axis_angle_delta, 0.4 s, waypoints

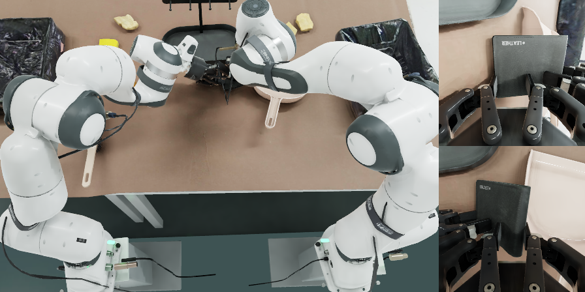R 531 -98 77, 7 0 -100, -7 -100 0, 34. L 535 -42 31, -2 -83 -56, -9 -55 83, 47. Camera -143 7 1163, 36 -1 -93, -2 -100 1

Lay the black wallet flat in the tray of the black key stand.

right position: 0.0 0.1 0.4; rotation: 1.00 0.03 -0.02 7.8; gripper: 3.4
left position: 0.0 0.0 0.0; rotation: 0.71 -0.37 -0.60 0.1; gripper: 4.6
